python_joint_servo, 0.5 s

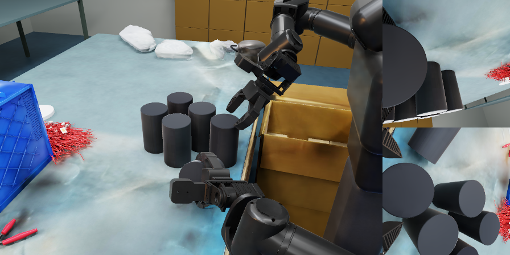R joints -100 -39 99 -132 -137 10 -70, 413 4 145, 59 24 -77, 38 -93 0, 94. L joints -1 55 2 -109 135 46 26, 462 206 86, 54 -71 -45, 6 -50 86, 88. Camera 294 863 663, 23 -82 -53, -96 -27 -1
right.servo_j([-1.750, -0.682, 1.735, -2.310, -2.399, 0.182, -1.227])
right.gripper.move(0.094)
left.servo_j([-0.022, 0.964, 0.030, -1.899, 2.356, 0.804, 0.462])
left.gripper.move(0.088)

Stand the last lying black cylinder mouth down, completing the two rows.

right.servo_j([-1.773, -0.690, 1.744, -2.323, -2.419, 0.177, -1.224])
left.servo_j([-0.341, 0.990, -0.143, -1.832, 2.113, 1.056, 0.318])
left.gripper.move(0.076)
